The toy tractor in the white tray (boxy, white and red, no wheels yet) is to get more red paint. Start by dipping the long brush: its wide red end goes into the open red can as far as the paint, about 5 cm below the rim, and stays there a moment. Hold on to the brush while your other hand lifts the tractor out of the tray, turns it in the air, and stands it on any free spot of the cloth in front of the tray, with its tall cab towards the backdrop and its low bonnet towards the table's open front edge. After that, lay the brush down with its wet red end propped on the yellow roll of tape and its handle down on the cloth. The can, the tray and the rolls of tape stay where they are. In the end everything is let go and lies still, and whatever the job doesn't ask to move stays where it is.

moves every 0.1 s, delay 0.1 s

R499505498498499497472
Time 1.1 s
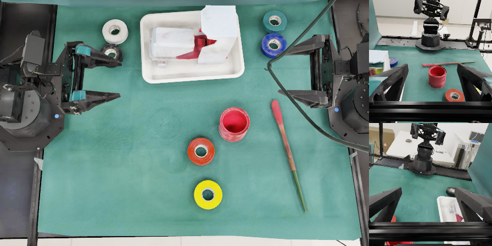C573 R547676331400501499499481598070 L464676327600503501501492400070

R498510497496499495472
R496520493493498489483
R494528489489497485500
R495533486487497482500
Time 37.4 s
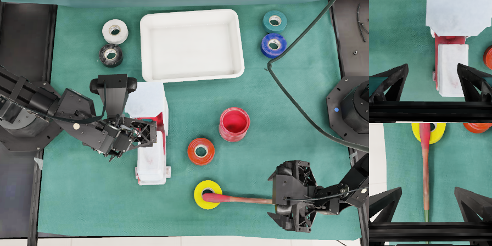C573 R548720270448585506508498600070 L464705306498595532600500505070

done
